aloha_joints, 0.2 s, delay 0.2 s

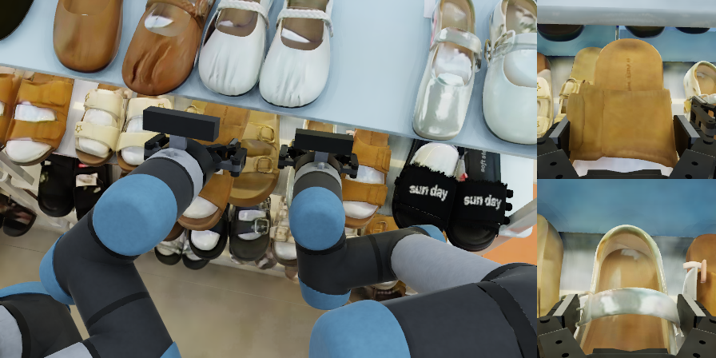R joints -159 -61 128 -201 -103 13, 527 13 417, 71 5 -70, 6 -100 0, 69. L joints -228 -116 144 -150 -62 -40, 429 181 578, 67 -4 -74, -1 -100 4, 69. Camera 114 24 1300, 35 7 -93, 20 -98 0
[-3.981, -2.030, 2.506, -2.619, -1.078, -0.694, 0.81, -2.771, -1.071, 2.236, -3.502, -1.790, 0.225, 0.81]

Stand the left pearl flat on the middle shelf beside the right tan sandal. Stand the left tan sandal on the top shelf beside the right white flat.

[-3.981, -2.030, 2.506, -2.619, -1.078, -0.694, 0.35, -2.794, -0.968, 2.157, -3.529, -1.774, 0.207, 0.35]
